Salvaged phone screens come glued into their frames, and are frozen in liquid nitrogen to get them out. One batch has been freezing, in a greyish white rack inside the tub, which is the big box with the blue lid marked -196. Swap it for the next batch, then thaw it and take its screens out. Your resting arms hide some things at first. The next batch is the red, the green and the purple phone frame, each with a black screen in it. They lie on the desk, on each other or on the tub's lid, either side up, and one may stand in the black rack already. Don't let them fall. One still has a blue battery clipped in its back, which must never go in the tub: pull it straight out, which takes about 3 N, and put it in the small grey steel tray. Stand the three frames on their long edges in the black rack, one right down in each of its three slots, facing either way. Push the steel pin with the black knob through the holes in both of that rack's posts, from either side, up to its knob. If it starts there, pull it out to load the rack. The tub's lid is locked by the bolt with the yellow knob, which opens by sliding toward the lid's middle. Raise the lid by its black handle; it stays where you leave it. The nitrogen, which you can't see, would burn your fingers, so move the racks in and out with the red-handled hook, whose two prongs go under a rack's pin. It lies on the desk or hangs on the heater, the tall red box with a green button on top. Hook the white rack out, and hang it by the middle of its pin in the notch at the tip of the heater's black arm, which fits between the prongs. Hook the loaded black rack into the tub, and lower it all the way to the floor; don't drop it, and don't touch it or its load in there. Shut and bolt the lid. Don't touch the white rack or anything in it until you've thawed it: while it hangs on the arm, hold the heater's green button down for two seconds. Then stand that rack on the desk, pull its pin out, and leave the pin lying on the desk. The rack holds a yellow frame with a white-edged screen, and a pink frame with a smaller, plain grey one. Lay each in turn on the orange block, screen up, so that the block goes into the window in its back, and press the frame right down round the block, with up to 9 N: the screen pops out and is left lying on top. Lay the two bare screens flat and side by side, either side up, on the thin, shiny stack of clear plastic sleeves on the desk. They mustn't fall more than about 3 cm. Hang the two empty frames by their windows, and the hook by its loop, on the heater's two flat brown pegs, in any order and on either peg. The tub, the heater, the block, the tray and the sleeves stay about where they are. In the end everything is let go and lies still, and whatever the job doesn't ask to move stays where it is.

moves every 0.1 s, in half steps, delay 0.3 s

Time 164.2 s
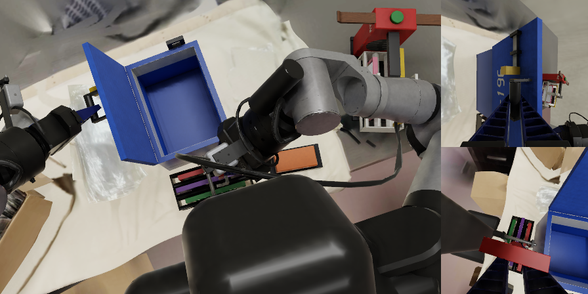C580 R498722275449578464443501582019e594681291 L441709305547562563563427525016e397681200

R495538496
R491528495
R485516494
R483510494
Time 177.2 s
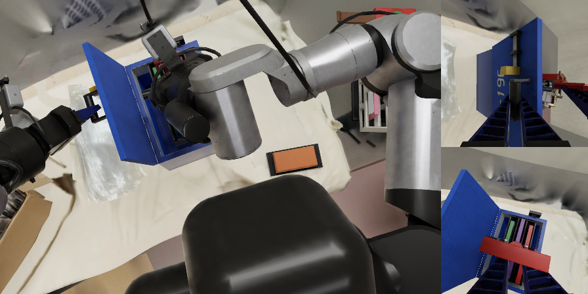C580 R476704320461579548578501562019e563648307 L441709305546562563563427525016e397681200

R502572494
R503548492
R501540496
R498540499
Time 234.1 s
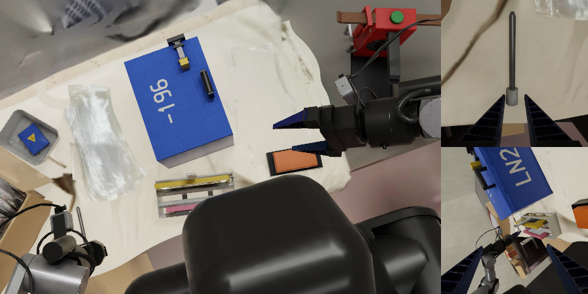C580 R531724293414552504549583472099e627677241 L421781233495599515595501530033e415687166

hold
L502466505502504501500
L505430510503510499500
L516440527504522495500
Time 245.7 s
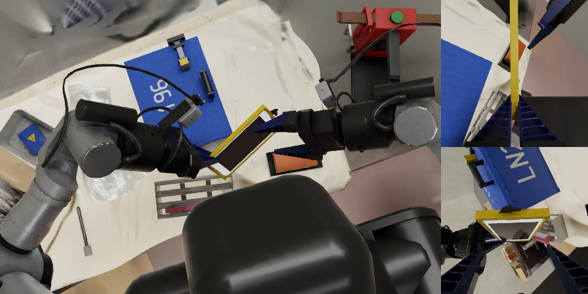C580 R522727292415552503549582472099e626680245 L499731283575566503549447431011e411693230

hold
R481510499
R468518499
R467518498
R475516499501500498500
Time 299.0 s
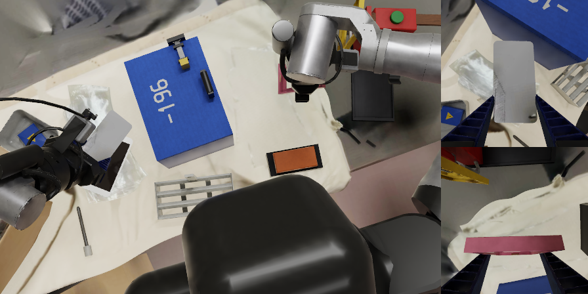C580 R546747334519597515500515401073e593655300 L434741290530586541582499443062e390657206

R516486544506508477490e450514514 L459550540499486502490e513554522
R515488540506508479490 L466554541499486502490
R519486541506506477490 L471558538499490504490
R519486541506506477490 L473560537499492502490
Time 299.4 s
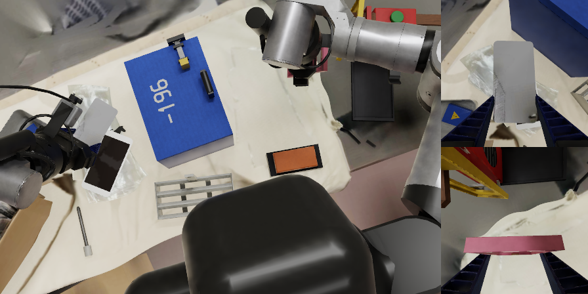C580 R549745343537591518499520402073e583657304 L425750299526586544588498452062e392666210

R509490527505504487490 L480538525501494503490
R512490526505506487490 L480538525501492503490
R516490532504506482490 L479546533501492503490
R514488531504504482490 L481550529499494502490
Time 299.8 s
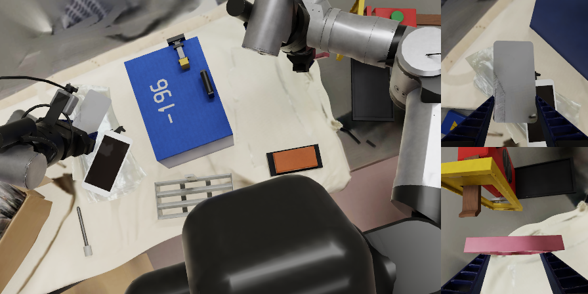C580 R553743351551584520498524403073e573659306 L420761306522586545591498458062e396675216

R514488526506504485490e459492502 L482540525499494502490
R506492517503504491490e470488502 L488524515
R506490519503504491490 L493510506
R508492520503504491490 L497504501
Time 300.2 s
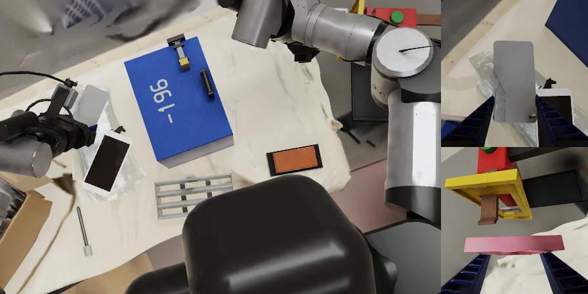C580 R557741356561577520498527404073e565660306 L417769312520586546593499463062e399681221

R508492520503502491490 L500502500
R506492517503502491490
R504492512503502492490
R504492512502502494490
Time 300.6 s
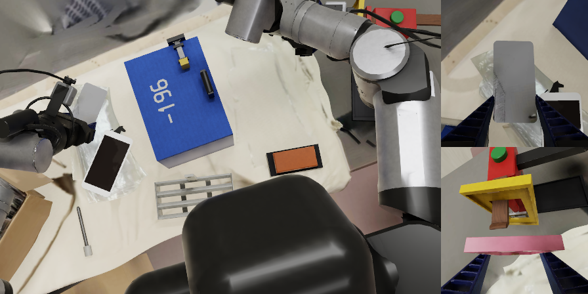C580 R559740360566572520498529404073e559660306 L416771314519587546593499464062e400682223

R504492512503502492490
R502494511503502492490
R501494509
R500496506
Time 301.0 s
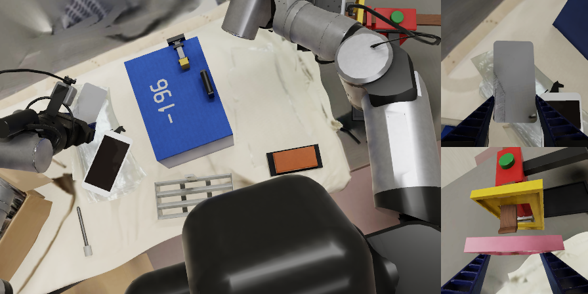C580 R561740363570568520498530405073e554662305 L416771314519587546593499464062e400682223

R497496503e485492499
R495498502e487492500
R496494505
R495498502
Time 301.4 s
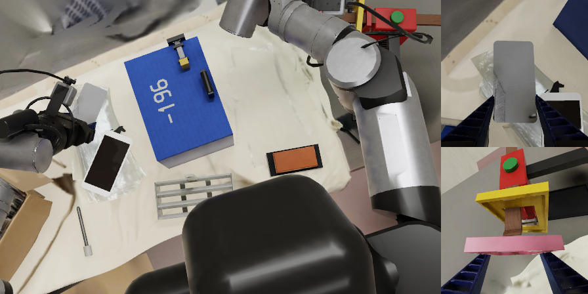C580 R562739364572566520498531405073e551663304 L416771314519587546593499464062e400682223

R496498500
R496498500
R496498500
R496496500
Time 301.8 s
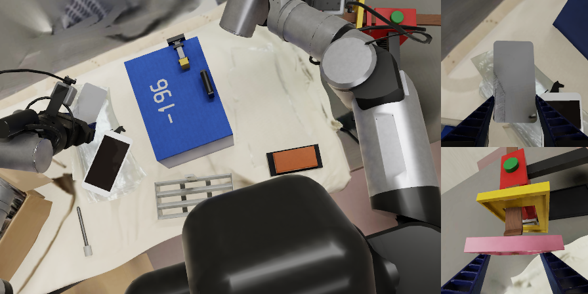C580 R562739364573566520498531405073e551662304 L416771314519587546593499464062e400683223

R496496500
R497496501
R497498501
R497496501
R497496501
R517496500 L500512500
R536496501 L500524500
R527496502 L501520498
R520506499 L500518500
R521508501 L499520502
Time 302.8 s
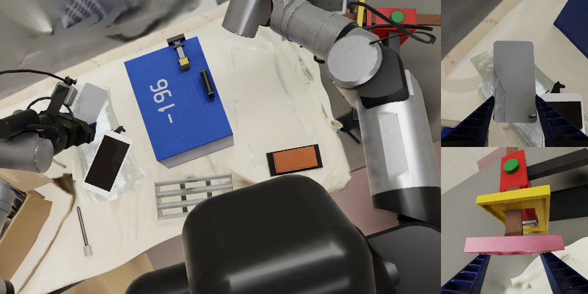C580 R564739364572566520498531405073e553661305 L416773314519586547593499464062e401683223

R519506501 L498516499
R505510504 L498510499
R500516504 L500508500
R499516504 L502508501
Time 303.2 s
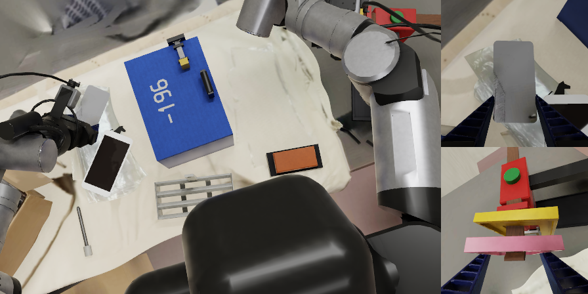C580 R569739365572566520498531405073e558660306 L416777314519587546593500464062e403685224

R497508501 L500504500
R497508503 L500504500
R499510504 L500504500
R499512504 L502506501
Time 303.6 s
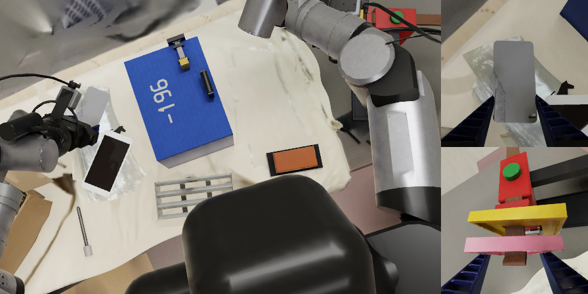C580 R570742365572566520499531405073e557662305 L416779314518587546593500464062e403686224

R499512504 L502506501
R497510501
R498504499
hold
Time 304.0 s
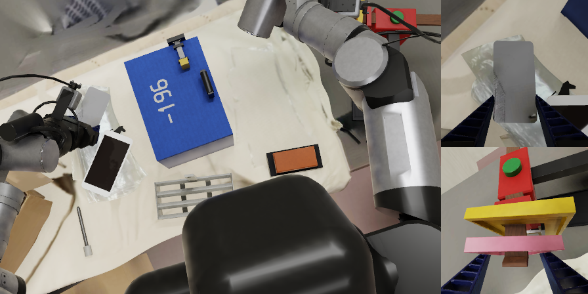C580 R570744366572566521499531405073e556664305 L416780314518587546593500464062e404687224

R496500500
hold
hold
hold
hold
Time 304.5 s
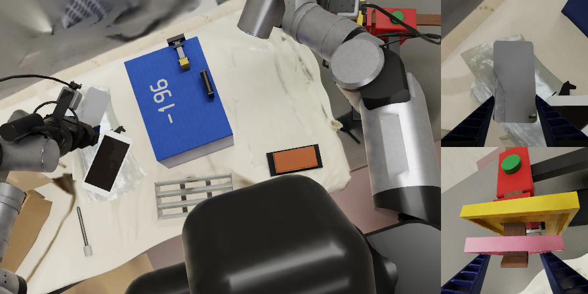C580 R570745366572566520498531405073e555665304 L416780314518587546593499464062e404687224

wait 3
R500498500500500500529 L500500500500500500514
R500498500500500500529 L500500500500500500509
R500500500500500500524 L500500500500500500506
R500498500500500500506
hold
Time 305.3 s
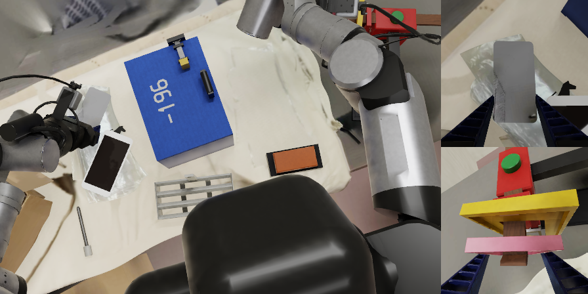C580 R570745366572566520499531405086e555665304 L416780314519587546593499464067e404687224

hold
hold
hold
hold
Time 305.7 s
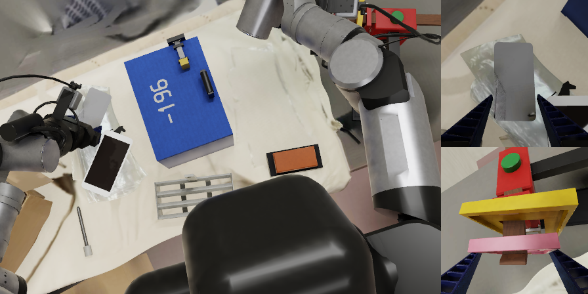C580 R570745366572566521499531405101e555665304 L416780314519587546593499464071e403687224

L500478500
L500454500
R486488497 L498440495
R473476492 L499438487
R463472491 L498440471
R461474485499500504500 L497440463
R474484490 L498464476
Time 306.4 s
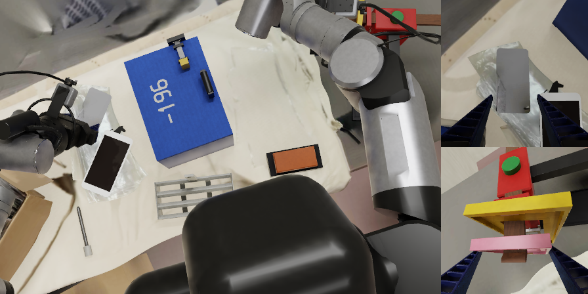C580 R568743366573566520498531405101e554664305 L417771313519586546594498465071e400682222

R473488480498500512500 L499470478
R469488463495500519500 L500464472
R464486465493498519500 L497462473
R477494481495498509500 L502480484
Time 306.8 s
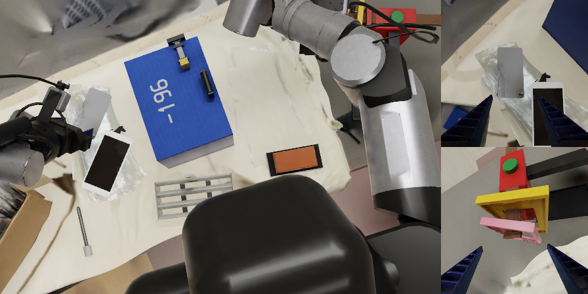C580 R562739363571568520497531405101e554660305 L417761307519586547593499464071e395675216

R482494485497498508500 L500494494
R482494480497500509500
R482492480497500509500e512474502
R485496484497498508500e508474501
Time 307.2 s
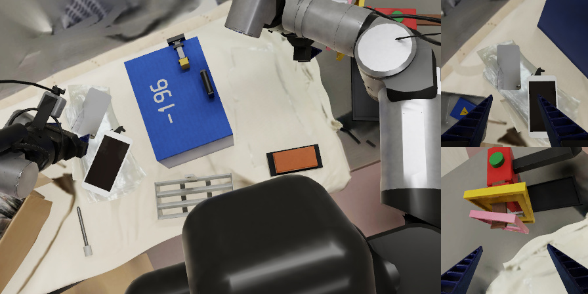C580 R557737357563575517494527404101e561655307 L416755303519586547593500464071e393670212

R490494492500498506500
R491498490
R490498492499500504500
R488498491498500506500
